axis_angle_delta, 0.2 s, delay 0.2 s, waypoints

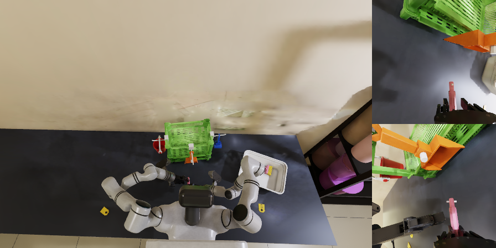R 229 14 111, 26 73 -63, -18 -61 -77, 15. L 259 45 128, 7 -59 -81, 22 -78 59, 33. Camera -126 14 1422, 54 2 -84, 3 -100 -1

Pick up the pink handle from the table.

right position: 0.0 0.0 0.0; rotation: 0.09 0.93 -0.36 0.1; gripper: 0.0
left position: 0.1 -1.0 -1.0; rotation: 0.58 0.73 0.36 0.8; gripper: 3.2
